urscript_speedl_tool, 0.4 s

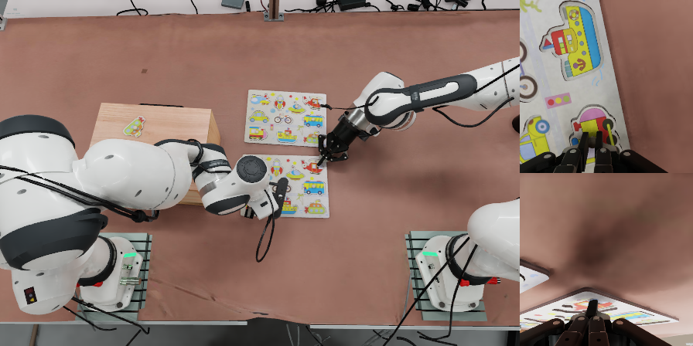R 191 1024 376, -54 64 -54, 70 -1 -71, 0. L -40 1022 230, -2 100 -1, -24 -2 -97, 12. Camera 1041, -2 95 31, 100 2 0

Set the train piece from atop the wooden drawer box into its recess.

speedl(in_tool([0.001, 0.000, 0.001, 0.00, 0.00, 0.00]), a=5) # right
rq_move(255) # right
speedl(in_tool([-0.001, 0.000, 0.000, 0.00, 0.00, 0.00]), a=5) # left
rq_move(171) # left
